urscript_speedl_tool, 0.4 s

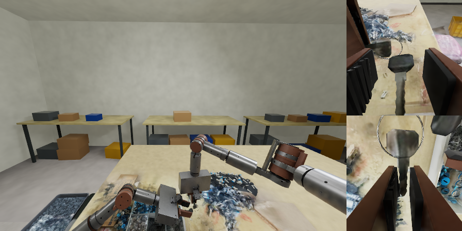R 103 528 483, -1 100 0, -99 -1 -17, 9. L 69 529 434, 93 37 4, 4 0 -100, 37. Base. Camera 634, 0 21 98, 100 -1 0

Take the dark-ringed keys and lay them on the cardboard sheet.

speedl(in_tool([0.000, 0.000, 0.000, 0.00, 0.00, 0.00]), a=5) # right
rq_move(244) # right
speedl(in_tool([0.002, 0.000, 0.023, 0.00, 0.00, 0.00]), a=5) # left
rq_move(201) # left
set_base([0.000, 0.000, 0.000])
